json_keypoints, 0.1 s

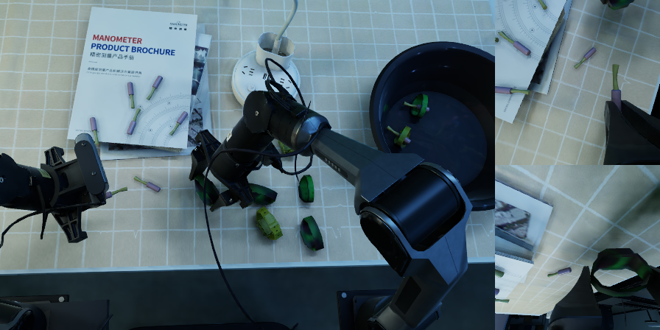R 219 -1 53, -28 40 -87, -83 -55 1, 61. L 190 178 100, 14 -39 -91, -94 -34 1, 9. Camera 5 -1 851, 31 -8 -95, -1 -100 9
{"right": {"points": [252.5, -49.4, 158.1, 252.5, 20.9, 52.8, 185.2, -23.6, 54.0]}, "left": {"points": [173.6, 224.1, 209.6, 176.6, 172.7, 100.3, 203.4, 182.5, 100.1]}}

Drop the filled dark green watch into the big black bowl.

{"right": {"points": [245.6, 14.2, 201.1, 250.2, 81.0, 95.5, 187.3, 49.4, 96.2]}, "left": {"points": [173.6, 224.1, 209.5, 180.6, 174.1, 100.2, 199.4, 181.0, 100.1]}}
